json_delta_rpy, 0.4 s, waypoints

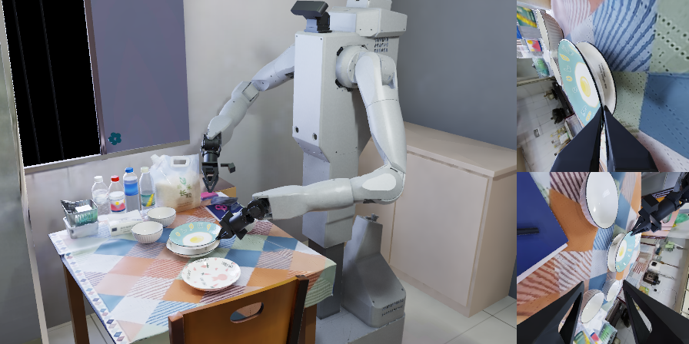R 470 -198 152, 37 65 -67, 33 58 74, 59. L 575 78 69, 46 -56 -69, -44 53 -73, 4. Base. Camera 1303 1523 911, -50 -80 -34, -85 53 0

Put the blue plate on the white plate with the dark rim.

{"right": {"position": {"x": -0.2, "y": 0.0, "z": -0.2}, "rotation": {"roll": -0.1, "pitch": 0.1, "yaw": 0.2}, "grip": 0.67}, "left": {"position": {"x": 1.7, "y": -0.9, "z": -7.7}, "grip": 0.00}, "base": {"forward": -1.0, "left": -0.3, "turn_left": 0.0}}
